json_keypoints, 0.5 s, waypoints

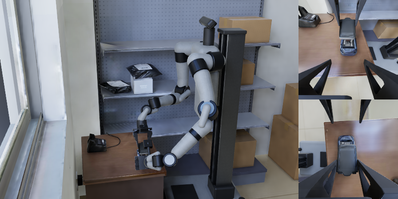R 353 122 81, -2 42 -91, 100 4 -1, 55. L 345 254 48, 4 -85 -53, -100 -5 0, 87. Camera 494 1736 935, -10 -93 -34, -99 11 0
{"right": {"points": [355.8, 71.5, 190.0, 316.1, 120.8, 81.5, 390.6, 123.6, 81.1]}, "left": {"points": [340.4, 356.1, 111.0, 291.8, 251.6, 47.8, 399.0, 257.0, 47.7]}}

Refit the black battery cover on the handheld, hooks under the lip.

{"right": {"points": [356.1, 84.9, 184.6, 320.6, 128.7, 73.9, 384.9, 132.0, 73.3]}, "left": {"points": [340.4, 356.1, 111.1, 291.5, 251.5, 47.8, 399.4, 256.9, 47.8]}}
